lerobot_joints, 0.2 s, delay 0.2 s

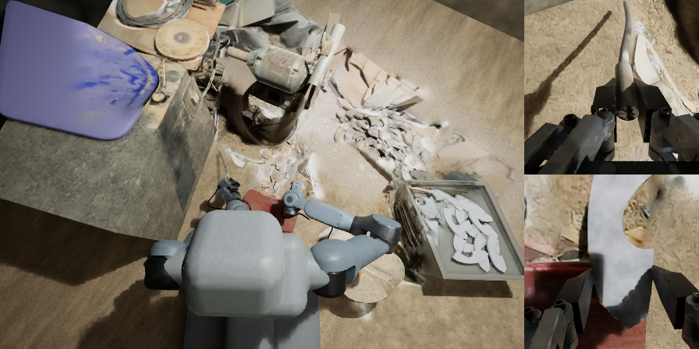R joints -37 43 -45 108 112 -9 74, 300 -203 97, 17 -14 -98, -23 -97 10, 50. L joints 68 -67 16 -106 -61 -14 -70, 401 144 160, 68 23 -70, 59 -74 33, 14. Camera 40 -45 1421, 30 1 -96, 2 -100 -1
{"right_j1.pos": -36.6, "right_j2.pos": 42.6, "right_j3.pos": -45.5, "right_j4.pos": 107.8, "right_j5.pos": 111.7, "right_j6.pos": -9.0, "right_j7.pos": 73.7, "right_grip.pos": 49, "left_j1.pos": 67.8, "left_j2.pos": -66.5, "left_j3.pos": 15.9, "left_j4.pos": -106.0, "left_j5.pos": -61.5, "left_j6.pos": -13.8, "left_j7.pos": -70.0, "left_grip.pos": 14}

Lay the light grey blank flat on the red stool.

{"right_j1.pos": -38.0, "right_j2.pos": 41.1, "right_j3.pos": -50.5, "right_j4.pos": 112.6, "right_j5.pos": 108.5, "right_j6.pos": -7.6, "right_j7.pos": 72.4, "right_grip.pos": 6, "left_j1.pos": 68.7, "left_j2.pos": -65.6, "left_j3.pos": 17.9, "left_j4.pos": -101.1, "left_j5.pos": -54.1, "left_j6.pos": -9.9, "left_j7.pos": -67.5, "left_grip.pos": 0}
